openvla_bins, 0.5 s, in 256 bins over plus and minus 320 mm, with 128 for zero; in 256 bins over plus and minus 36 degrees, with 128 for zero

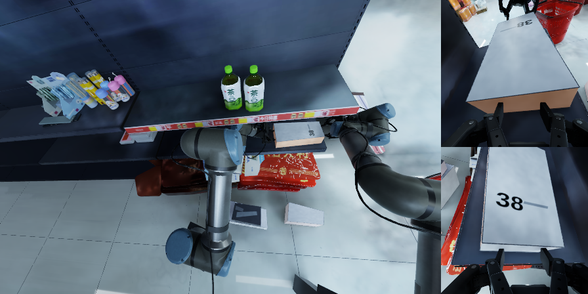R 647 -101 992, -39 20 90, -1 -98 21, 61. L 354 -77 1052, 87 15 46, 0 95 -31, 61. Camera 1493, -19 -51 -84

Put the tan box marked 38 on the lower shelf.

128 129 130 128 128 128 175 128 129 130 128 128 128 173
